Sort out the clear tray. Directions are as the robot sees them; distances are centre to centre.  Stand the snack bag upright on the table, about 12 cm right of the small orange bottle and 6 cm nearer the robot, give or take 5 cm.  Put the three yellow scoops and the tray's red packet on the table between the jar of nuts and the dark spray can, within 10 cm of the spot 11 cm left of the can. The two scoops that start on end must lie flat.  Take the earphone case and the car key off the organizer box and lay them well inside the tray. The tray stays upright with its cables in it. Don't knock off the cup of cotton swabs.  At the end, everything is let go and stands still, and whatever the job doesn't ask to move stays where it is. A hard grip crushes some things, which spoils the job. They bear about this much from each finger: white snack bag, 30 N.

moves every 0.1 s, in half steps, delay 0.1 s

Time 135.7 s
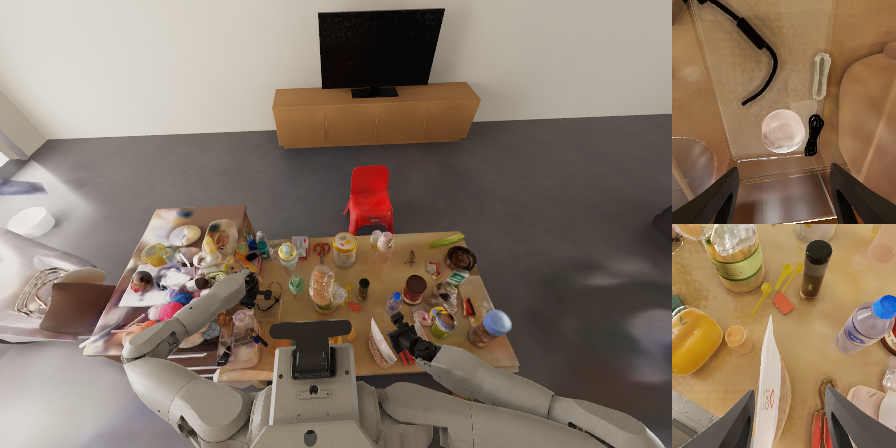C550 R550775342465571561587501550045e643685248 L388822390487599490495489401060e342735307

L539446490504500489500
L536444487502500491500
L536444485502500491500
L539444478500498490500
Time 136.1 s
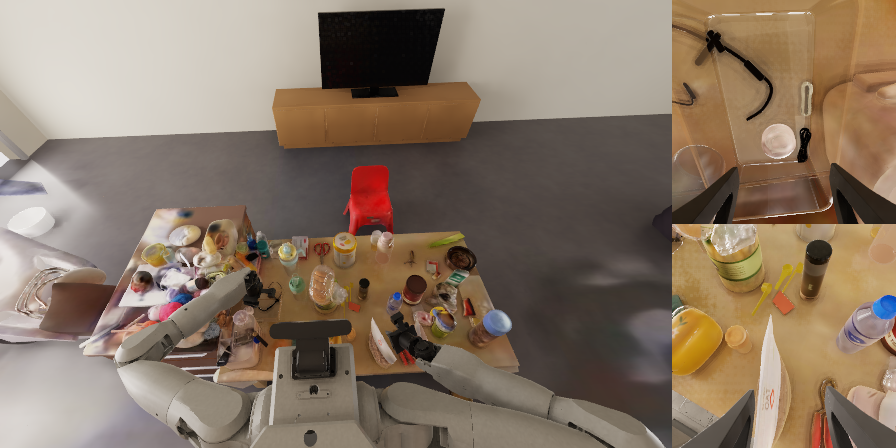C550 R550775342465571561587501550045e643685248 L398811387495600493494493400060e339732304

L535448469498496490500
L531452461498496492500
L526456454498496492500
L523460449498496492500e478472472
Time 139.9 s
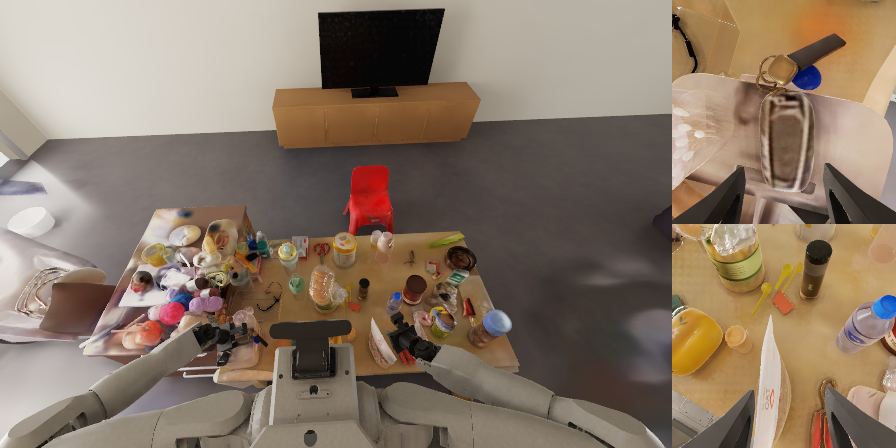C550 R550775342465571561587501550045e643685248 L387805340530593521532511406052e325700248

L506530509
L514532510
L513522506
L509512502
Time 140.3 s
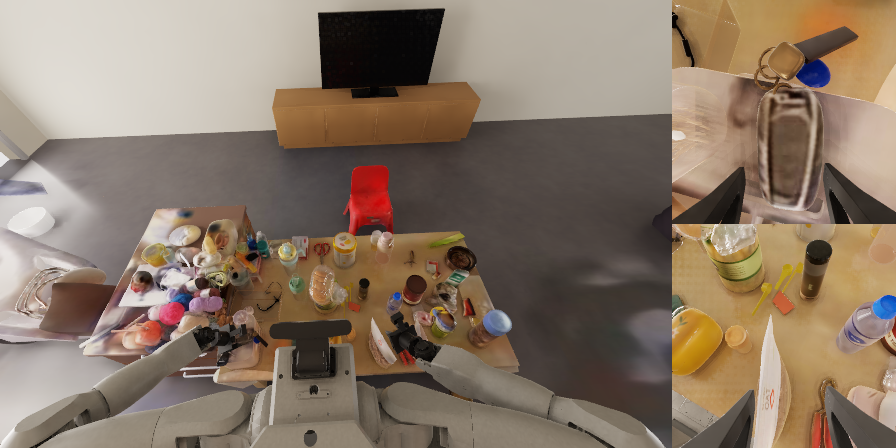C550 R550775342465571561587501550045e643685248 L389811342532592522532512406052e325702249

L500504502500500500492
L498502500500498500492
L498502500500498500485
L498502500500500500485
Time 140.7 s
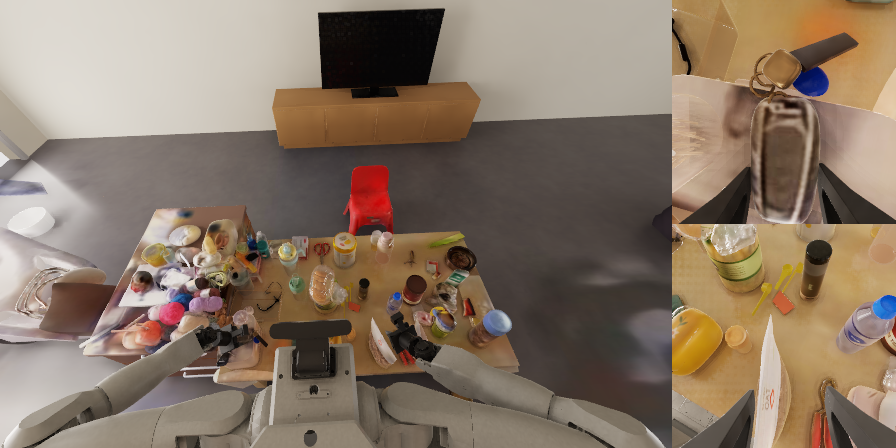C550 R550775342465571561587501550045e643685248 L389811342533592523532512406043e325702251

L500500500500500500485
L500500500500500500492
L500500500500500500492
L495482497500500500492
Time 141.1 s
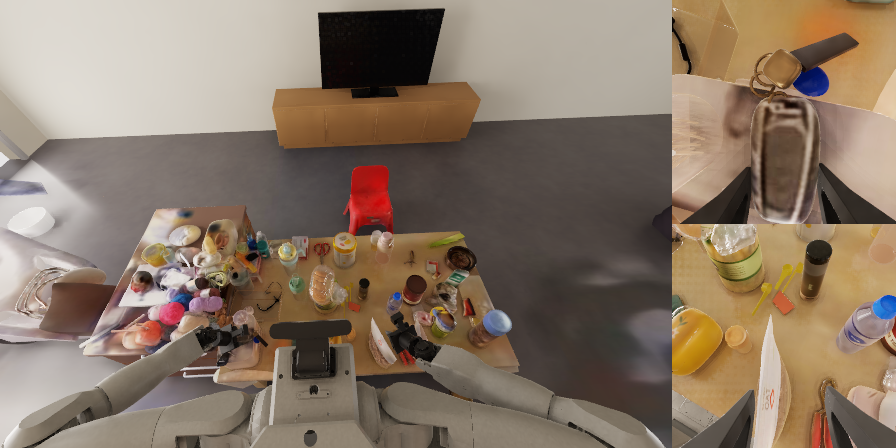C550 R550775342465571561587501550045e643685248 L389811342533592523532512406043e325702250

L491464496
L489444494
L492428502
L494434503
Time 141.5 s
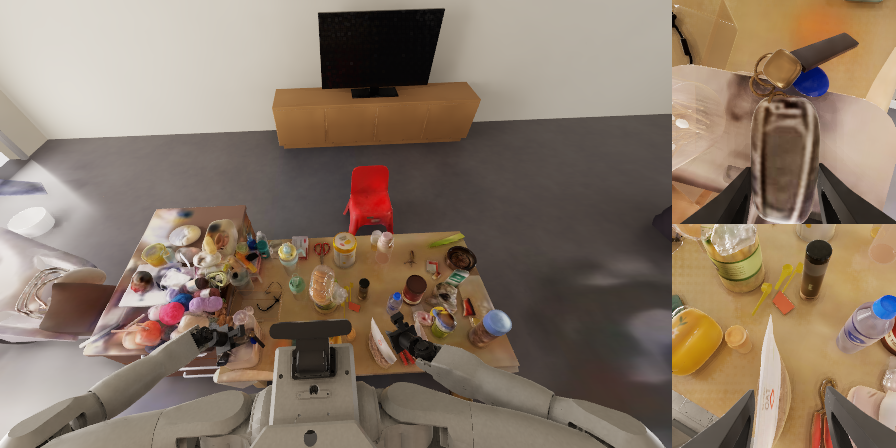C550 R550775342465571561587501550045e643685248 L387805340532592521532511406043e325699247

L494448501
L498472498
L502486502
L502494502
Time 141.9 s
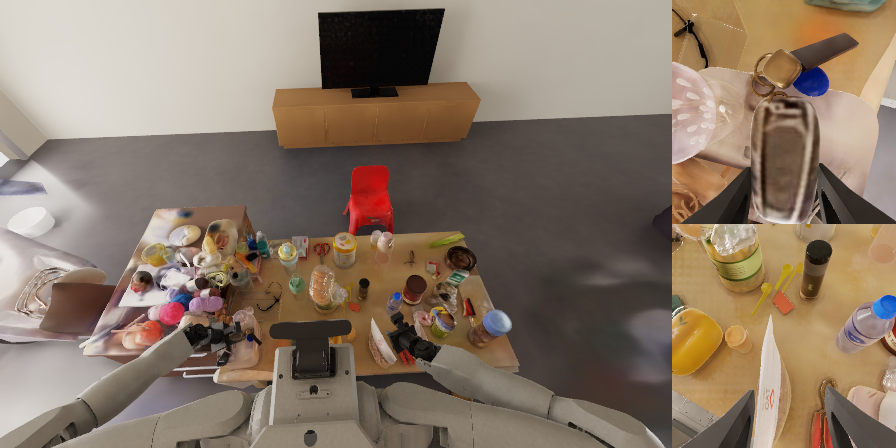C550 R550775342465571561587501550045e643685248 L385797340532592522533511406043e326695242

L503494504
L505494503
L505494503
L503496504
hold
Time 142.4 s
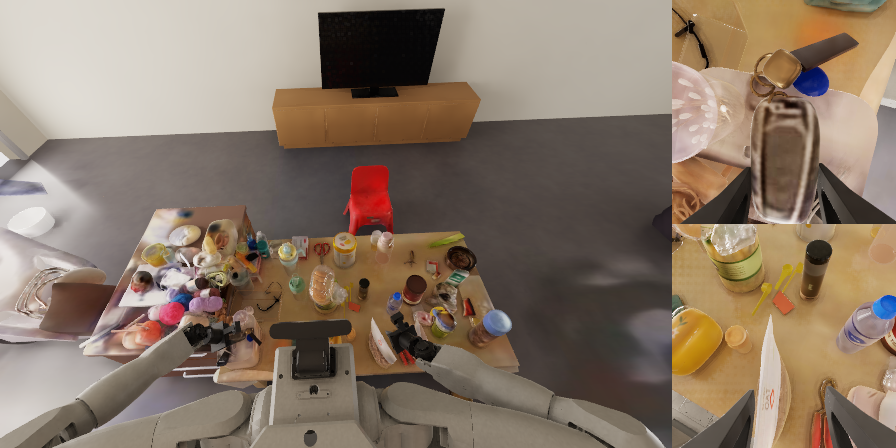C550 R550775342465571561587501550045e643685248 L385797340532592522533512406043e326695242

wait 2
L518494501490506502490
L539488501482510501490
L562484515480516502490
L573486519478518504490
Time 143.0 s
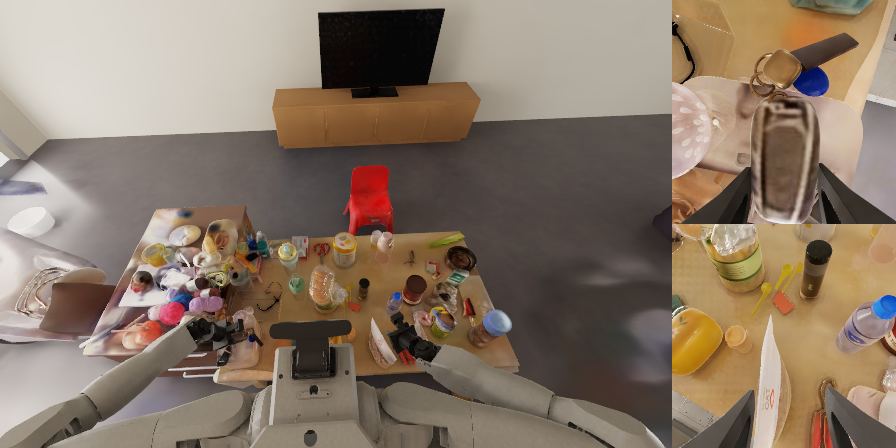C550 R550775342465571561587501550045e643685248 L389795340531594512529503404043e325698247

L571492531485516507490
L569496540491514508490
L558506548494512509490
L550512558494512509490
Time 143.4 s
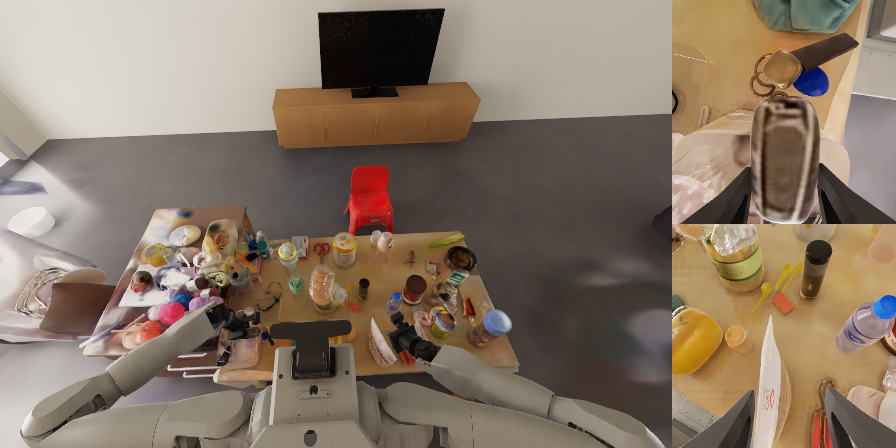C550 R550775342465571561587501550045e643685248 L404793346526597497518493402043e325710266

L539518566496510511490
L532520569498508513490
L522526571499506515490
L513530569499504516490
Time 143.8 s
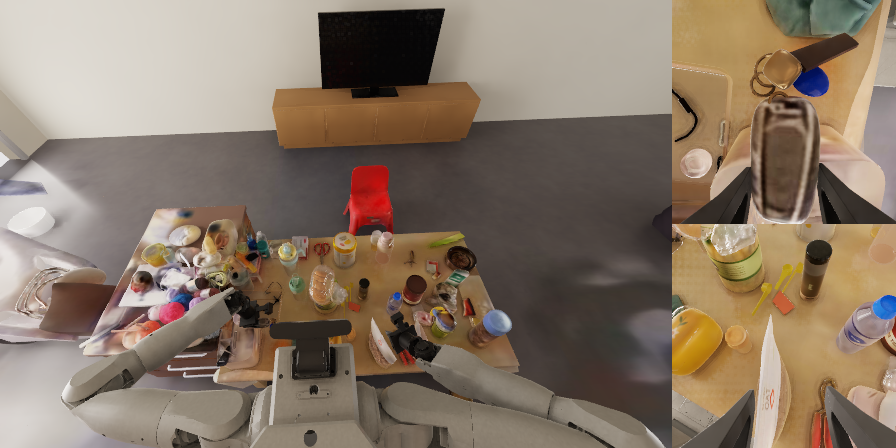C550 R550775342465571561587501550045e643685248 L409796357518598494513492401042e329720281

L505534566498504519490
L502534565498504521490
L497534568499504518490
L492536567501502516490
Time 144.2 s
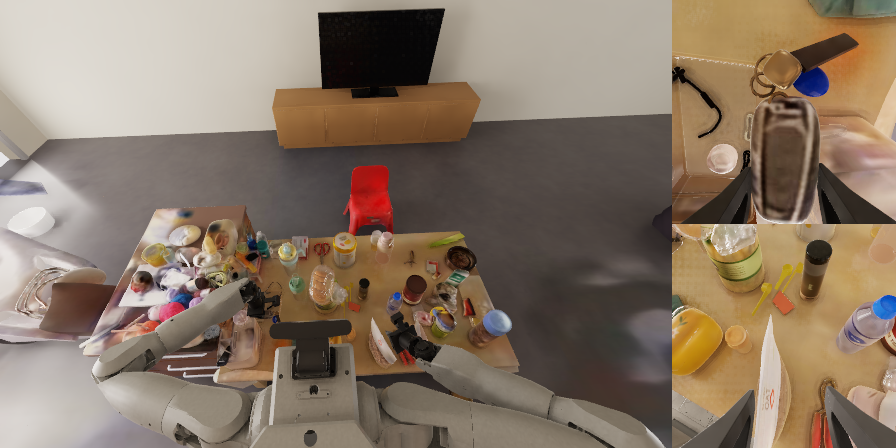C550 R550775342465571561587501550045e643685248 L409803370504600492511491401042e334727296

L485540560500500510490
L478542557499500506490
L473548548
L469552543500500502490
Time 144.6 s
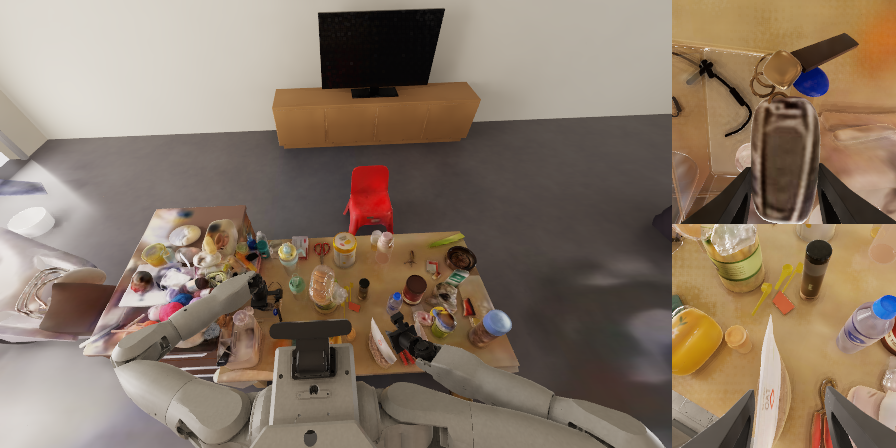C550 R550775342465571561587501550045e643685248 L405812383497600491511492401042e340731305

L465558531502500500490
L463564519
L461568510502500498490e503512495
L463566507503500495490e501512494
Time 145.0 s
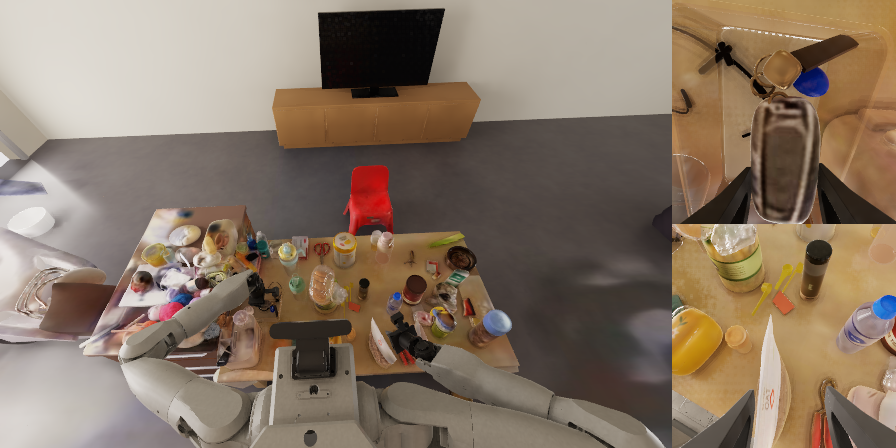C550 R550775342465571561587501550045e643685248 L399821388498600494511494401042e341734307

L477542498
L482534501502498498490
L486538501503500495490
L487542498501500494490
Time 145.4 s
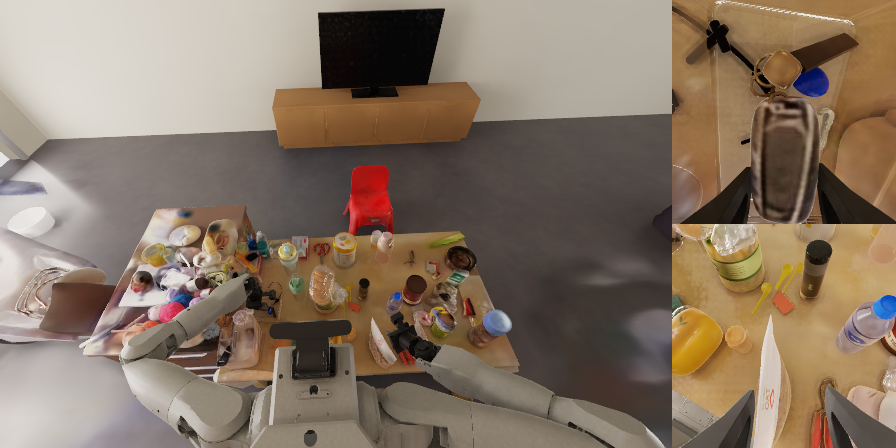C550 R550775342465571561587501550045e643685248 L395830389501600496510496401042e341736305

L486536492
L493530493499500496490
L499526496
L500522498501500496490
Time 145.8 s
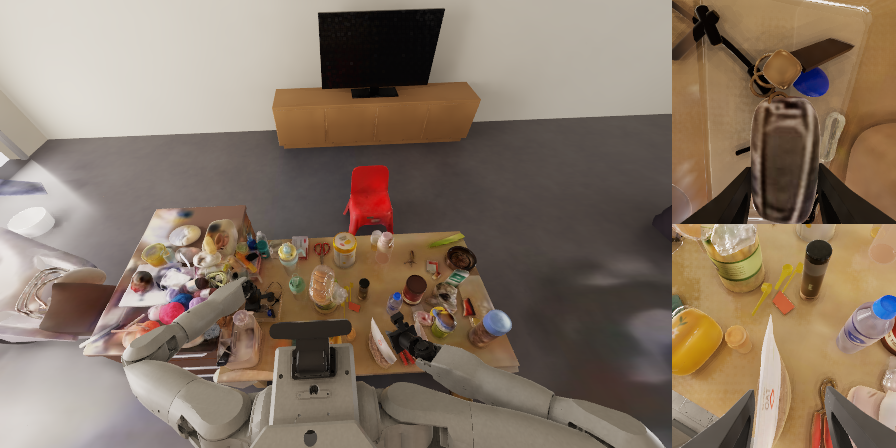C550 R550775342465571561587501550045e643685248 L393836389504600495510495401042e342738304

L498520498
L496518499501500496490
L495520497
L495520497502498498490
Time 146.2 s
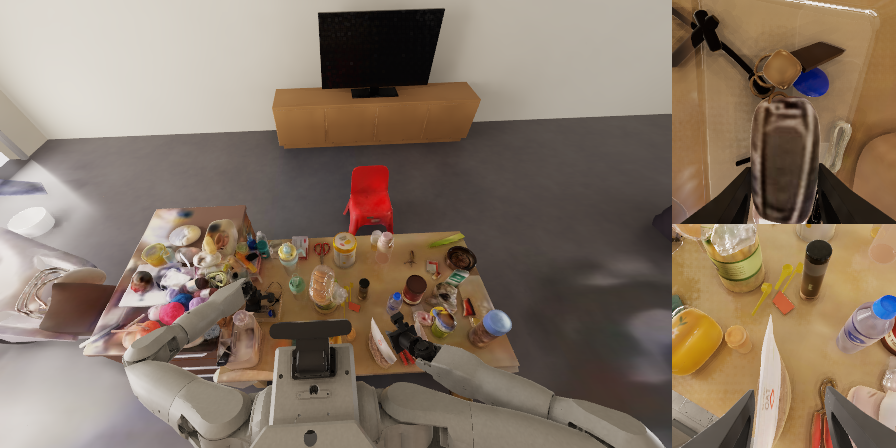C550 R550775342465571561587501550045e643685248 L393839389507600497510496401042e342739304

L498516498
L498512498
L497510496
L497508496
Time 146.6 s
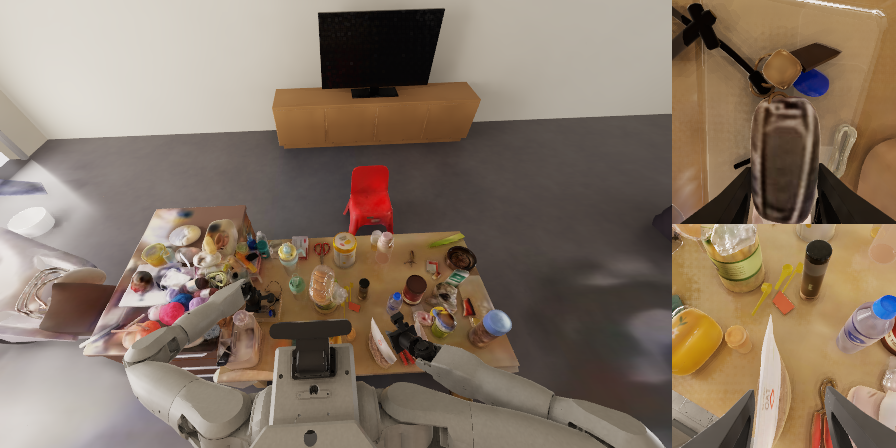C550 R550775342465571561587501550045e643685248 L393840389508600498511497401042e342740303

L497508496
L497508496
L497506496
L497506496
L500504498
hold
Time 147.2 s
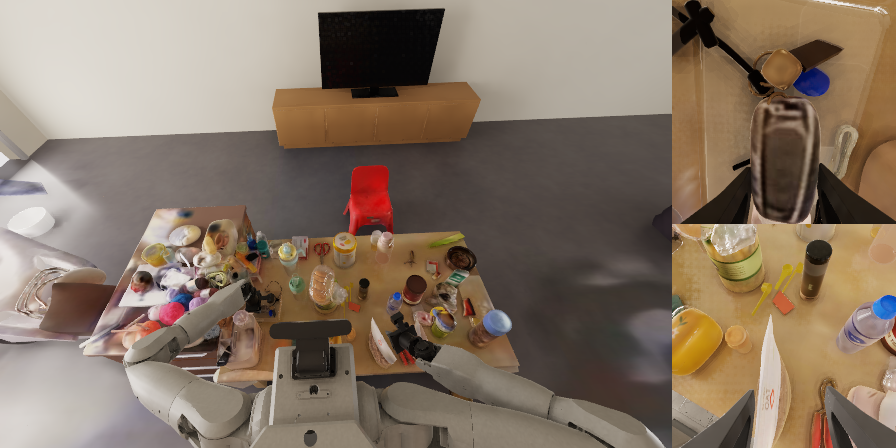C550 R550775342465571561587501550045e643685248 L393840389508600498511497401042e342740303

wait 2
L500500498500502500514
L500500498500500500511
L500498500500500498508
L501492506
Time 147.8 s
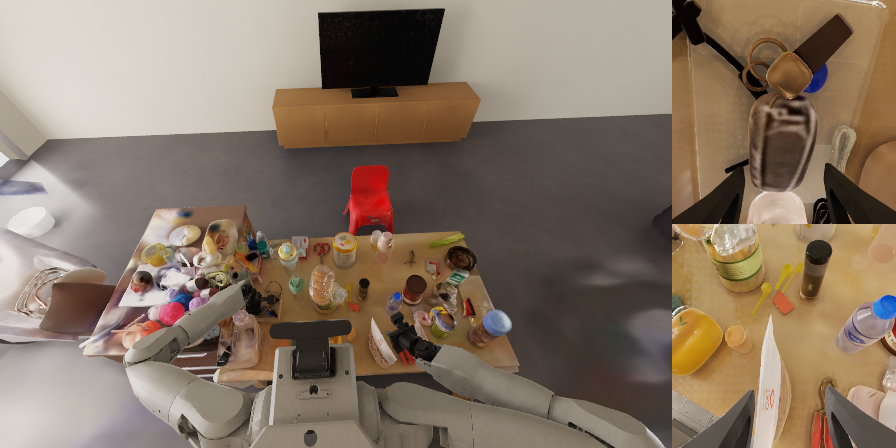C550 R550775342465571561587501550045e643685248 L393842388508600497510496401052e342740303

L499494506
L501494504
L501472504
L501448504
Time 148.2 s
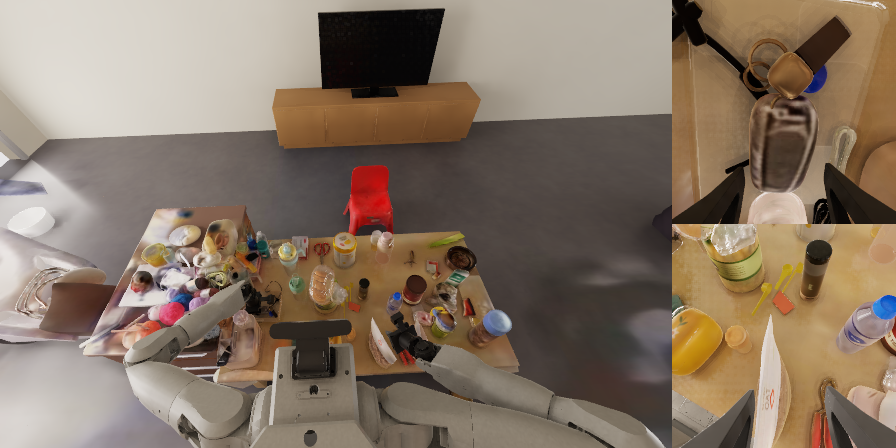C550 R550775342465571561587501550045e643685248 L393841388508600497510496401052e342740303

L502420508
L500404512
L509402506500496500500
L520406498500494498500
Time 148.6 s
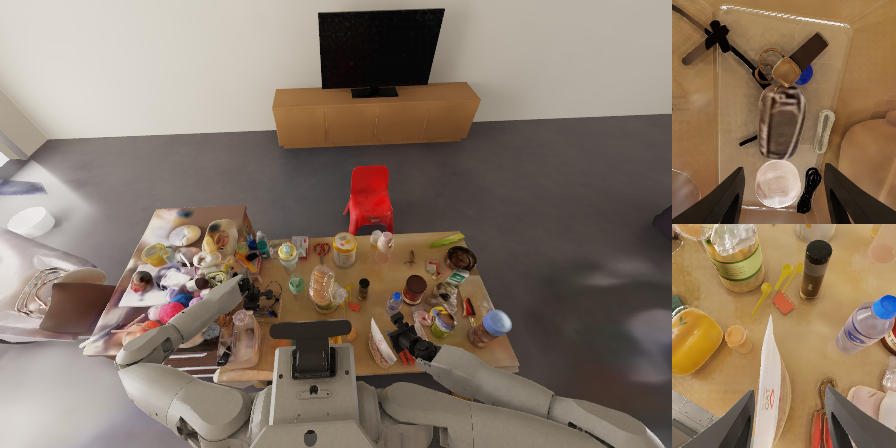C550 R550775342465571561587501550045e643685248 L394827389509600496511496401052e339735302

L531414494498492498500
L537416489498492498500
L533430492500494498500
L529442492499494496500
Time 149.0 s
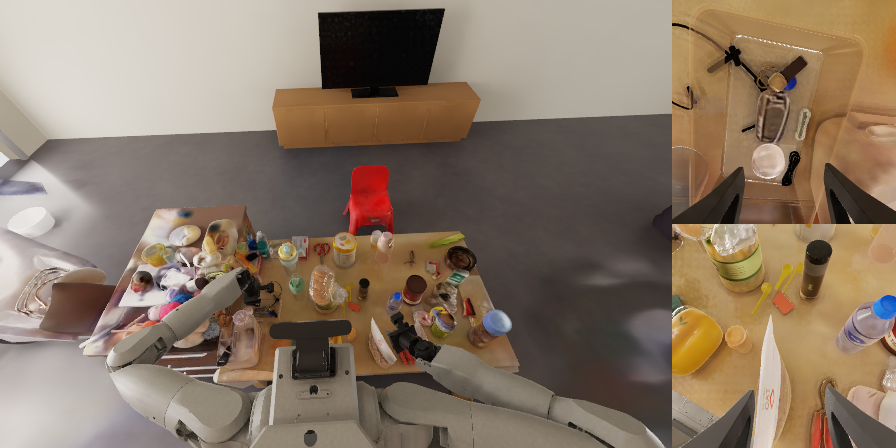C550 R550775342465571561587501550045e643685248 L401808387510599495516494402052e337729302

L511470496
L502490500
hold
L499502496
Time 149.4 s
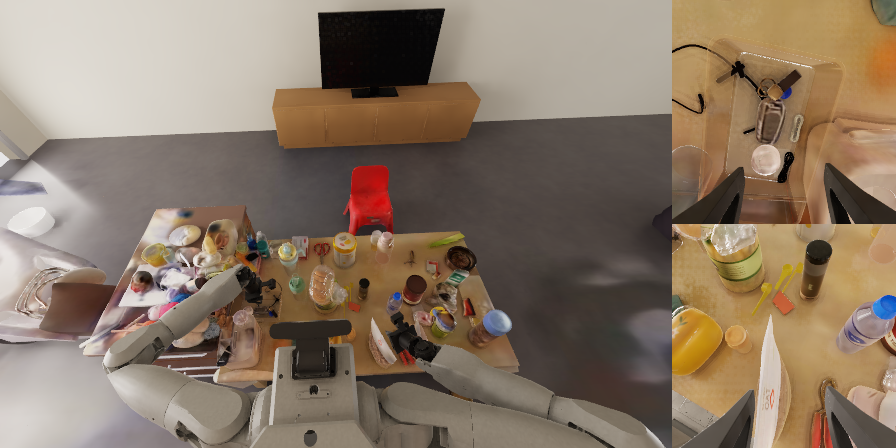C550 R550775342465571561587501550045e643685248 L403804387512599496518494402052e337728302

L499502496
hold
hold
hold
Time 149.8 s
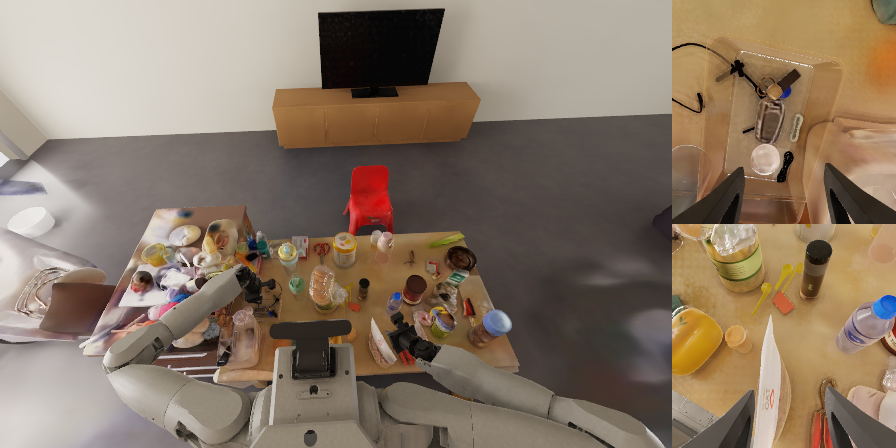C550 R550775342465571561587501550045e643685248 L403804387512599496519494402052e337728302

hold
hold
hold
hold
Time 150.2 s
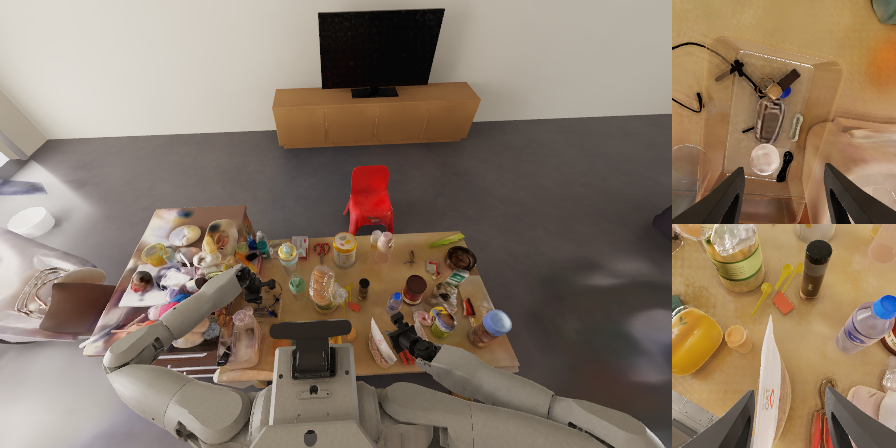C550 R550775342465571561587501550045e643685248 L403804387512599496519493402052e337728302

hold
hold
hold
hold
